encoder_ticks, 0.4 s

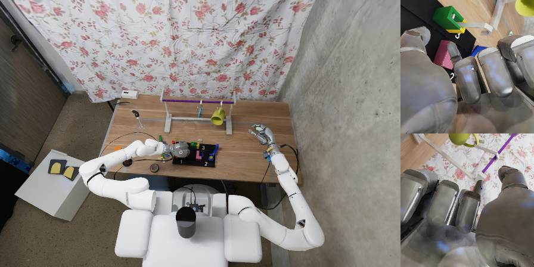R joints -116 -60 45 -126 50 -2 -1, 488 -316 348, 42 86 -29, -82 49 30, 28, tips -62 -142 236, -58 -178 236, -29 -143 139, -8 -144 135, 11 -149 126. L joints 4 78 77 -126 96 -23 17, 443 97 128, 73 -6 -68, 1 -99 10, 29, tips -65 147 221, -63 186 222, -33 154 124, -12 156 120, 8 162 113. Camera -193 -43 1420, 51 2 -86, 5 -100 0
734,1362,2561,616,2617,2020,2042,28,-62,-142,236,-58,-178,236,-29,-143,139,-8,-144,135,11,-149,126,2095,2935,2920,617,3137,1783,2246,29,-65,147,221,-63,186,222,-33,154,124,-12,156,120,8,162,113

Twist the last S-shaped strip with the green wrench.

734,1362,2561,616,2617,2020,2042,30,-62,-142,236,-58,-178,236,-29,-143,139,-8,-144,134,11,-149,126,2057,2975,2905,697,3051,1675,2327,38,-66,144,221,-65,190,222,-33,154,124,-12,156,120,8,162,113
